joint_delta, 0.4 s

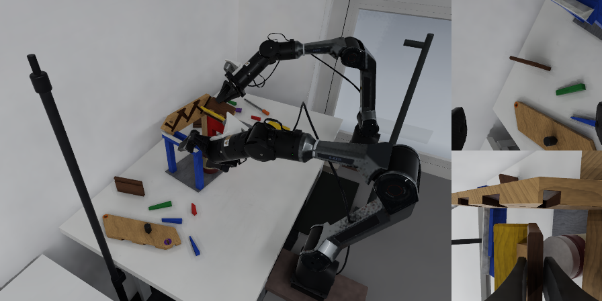R joints 20 107 -93 48 43 10, 444 -16 237, 43 68 -59, -5 -63 -77, 10. L joints 1 64 -50 -18 26 76, 347 277 252, 82 -8 -56, -53 -48 -70, 87. Camera -27 787 775, 38 -68 -63, -87 -49 0

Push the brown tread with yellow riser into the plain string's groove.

R498499504496519526490 L505498505490480498501
